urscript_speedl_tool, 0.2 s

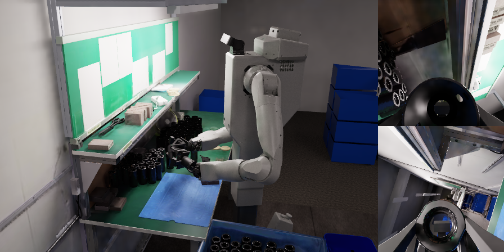R -95 804 1826, -60 -24 -76, -33 94 -4, 46. L -96 803 1766, -74 -24 62, 34 -94 4, 49. Camera 1029, 0 34 94, 100 0 0

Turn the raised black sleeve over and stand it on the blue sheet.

speedl(in_tool([-0.003, 0.005, 0.001, -0.04, 0.00, 0.01]), a=5) # right
rq_move(142) # right
speedl(in_tool([0.000, 0.000, 0.000, 0.00, 0.00, 0.00]), a=5) # left
rq_move(146) # left
